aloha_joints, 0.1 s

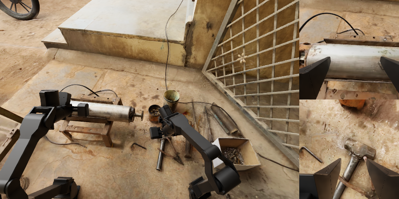R joints 27 89 65 -51 -2 16, 284 -156 98, 21 15 -96, 22 -97 -11, 45. L joints -1 69 73 -45 0 0, 346 302 272, 75 -2 -66, -3 -100 0, 86. Camera -68 -68 863, 62 0 -78, 1 -100 1
[-0.022, 1.205, 1.270, -0.782, 0.008, 0.004, 1.00, 0.476, 1.547, 1.136, -0.898, -0.043, 0.276, 0.52]

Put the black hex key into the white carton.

[-0.022, 1.205, 1.270, -0.782, 0.008, 0.004, 1.00, 0.667, 1.545, 1.029, -0.728, -0.039, 0.076, 0.54]
